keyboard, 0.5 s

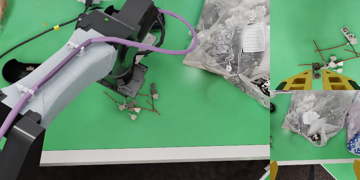R 271 548 266, -1 89 46, 100 1 0, 93. L -37 796 292, 4 100 8, 87 0 -49, 8. Camera 856, -1 94 33, 100 1 0

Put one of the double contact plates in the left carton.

L> r1 x8
